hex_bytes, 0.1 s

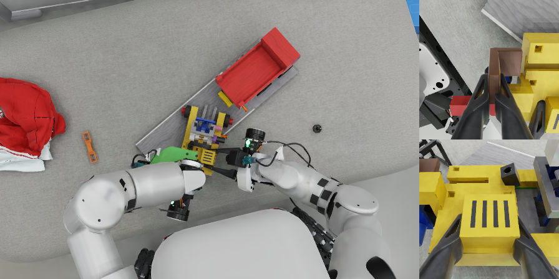R 8 972 48, -93 32 19, 22 7 97, 30. L -53 944 2, -12 99 -3, 22 6 97, 6. Camera 1023, 1 100 9, 100 -1 0

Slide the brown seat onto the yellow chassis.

800800800800800800FFF7FC803807800800800FFF
